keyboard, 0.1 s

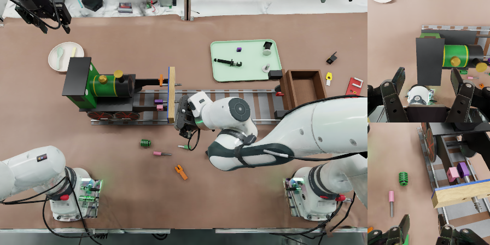R -21 844 314, -49 85 20, 20 -11 97, 45. L -433 574 548, -2 100 0, 100 2 2, 70. Camera 1039, -1 94 35, 100 1 0

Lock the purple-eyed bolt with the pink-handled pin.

R> a9 f5 s10 q1 l2 x1 L> x1
